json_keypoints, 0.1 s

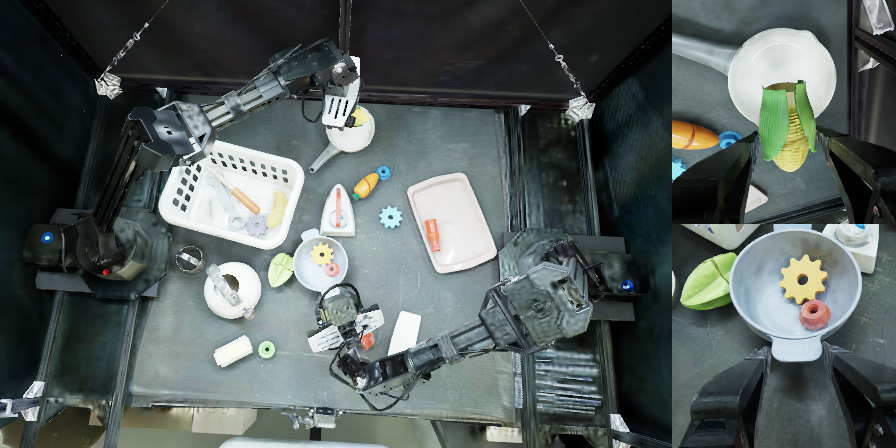R -74 -2 51, 74 34 -59, 41 -91 -1, 39. L 321 -24 113, 10 -16 -98, 98 -18 13, 44. Camera -164 -11 962, 26 1 -97, 5 -100 0
{"right": {"points": [-162.4, -42.6, 121.1, -86.3, 24.8, 50.9, -62.0, -28.8, 50.4]}, "left": {"points": [309.0, -5.0, 230.8, 352.0, -29.6, 116.9, 289.4, -18.2, 108.8]}}

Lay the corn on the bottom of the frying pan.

{"right": {"points": [-162.4, -42.6, 121.1, -84.9, 21.8, 50.9, -63.3, -25.8, 50.4]}, "left": {"points": [308.6, -3.9, 223.7, 350.0, -28.5, 110.1, 294.1, -18.2, 102.0]}}
